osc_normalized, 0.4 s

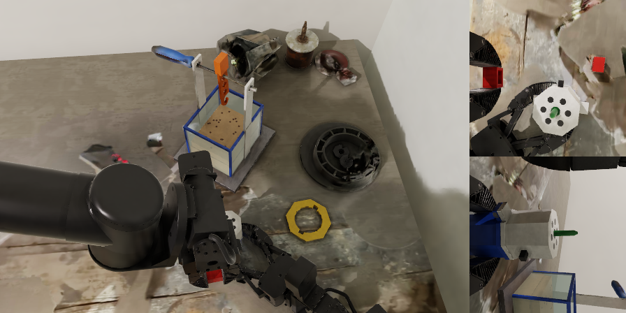R 385 109 33, 53 83 -18, 85 -53 0, 53. L 291 116 117, -9 -3 -100, 34 -94 0, 26. Camera 150 59 777, 50 8 -86, 15 -99 0

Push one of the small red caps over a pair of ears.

[-0.002, 0.001, 0.000, 0.000, 0.000, 0.000, 0.77, 0.181, -0.110, -0.175, -0.004, 0.018, 0.039, 1.00]
